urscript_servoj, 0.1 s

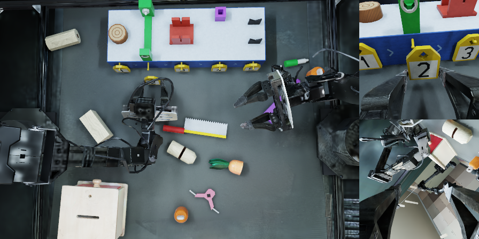R joints -46 -11 66 108 64 -7, 63 -143 168, -26 94 -20, -68 -33 -65, 60. L joints -6 33 23 78 77 -147, 170 88 37, 96 -4 -29, -5 -100 0, 42. Camera -5 -37 868, 8 6 -99, 0 -100 -6
servoj([-0.7969, -0.1996, 1.1435, 1.8886, 1.1141, -0.1301]) # right
rq_move(4) # right
servoj([-0.1000, 0.5823, 0.4083, 1.3555, 1.3380, -2.5741]) # left
rq_move(81) # left

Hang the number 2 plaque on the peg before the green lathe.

servoj([-0.7975, -0.1996, 1.1435, 1.8896, 1.1141, -0.1301]) # right
rq_move(1) # right
servoj([-0.0619, 0.5971, 0.4242, 1.3575, 1.3213, -2.6039]) # left
rq_move(128) # left
